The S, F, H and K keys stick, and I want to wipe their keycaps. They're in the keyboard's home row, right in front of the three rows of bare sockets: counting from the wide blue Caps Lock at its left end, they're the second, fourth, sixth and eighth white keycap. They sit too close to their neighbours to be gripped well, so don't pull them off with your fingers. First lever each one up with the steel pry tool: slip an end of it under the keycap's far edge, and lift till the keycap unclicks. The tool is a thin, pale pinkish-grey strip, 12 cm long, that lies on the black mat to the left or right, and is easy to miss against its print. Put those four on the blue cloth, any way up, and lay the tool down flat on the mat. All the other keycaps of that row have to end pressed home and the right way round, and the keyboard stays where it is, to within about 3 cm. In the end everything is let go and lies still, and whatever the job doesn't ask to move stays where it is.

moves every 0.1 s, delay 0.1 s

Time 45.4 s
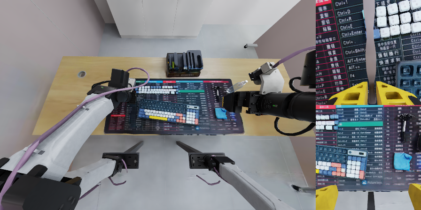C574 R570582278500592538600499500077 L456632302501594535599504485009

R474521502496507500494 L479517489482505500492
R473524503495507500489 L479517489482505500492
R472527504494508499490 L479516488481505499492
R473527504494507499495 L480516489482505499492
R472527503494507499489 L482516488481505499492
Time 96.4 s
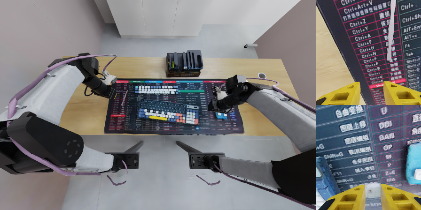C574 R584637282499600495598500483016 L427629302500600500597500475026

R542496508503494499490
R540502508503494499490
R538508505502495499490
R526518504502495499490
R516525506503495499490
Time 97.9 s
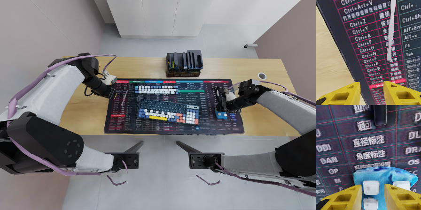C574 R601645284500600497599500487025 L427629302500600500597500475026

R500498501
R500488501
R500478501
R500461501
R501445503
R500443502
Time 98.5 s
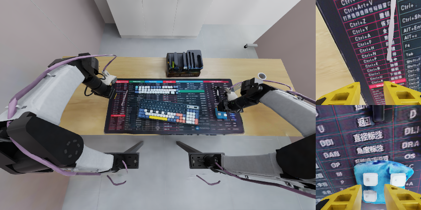C574 R602640284500600497599500487025 L427629302500600500597500475026

R498449497
R496458492497500502500
R496462491496500502500
R497472493497500501500
R497482494
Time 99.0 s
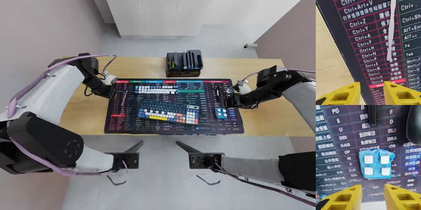C574 R603624286501600499599499488025 L427629302500600500597500475026

R497490494
R498492497
R499492499
R500492500
R500493501
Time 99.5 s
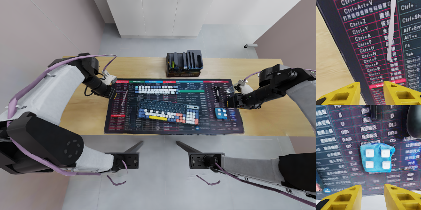C574 R602622284500600496599500488025 L427629302500600500597500475026

R500494501
R500496501
hold
hold
hold
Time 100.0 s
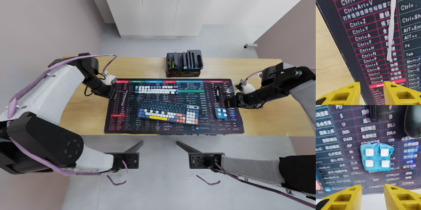C574 R602620284500600498599500488025 L427629302500600500597500475026

hold
hold
hold
hold
hold
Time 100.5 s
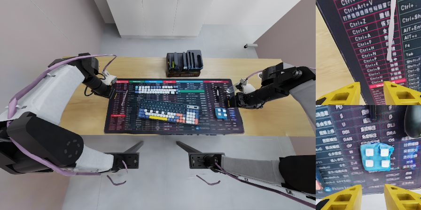C574 R602620284500600498599500488025 L427629302500600500597500475026

hold
hold
hold
hold
hold
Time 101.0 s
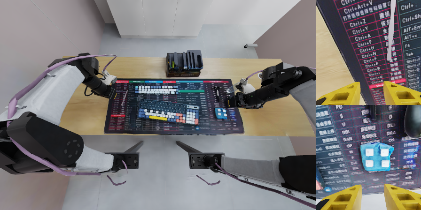C574 R602620284500600498599500488025 L427629302500600500597500475026

hold
hold
hold
hold
hold
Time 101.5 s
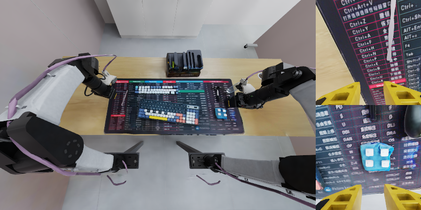C574 R602620284500600498599500488025 L427629302500600500597500475026

done
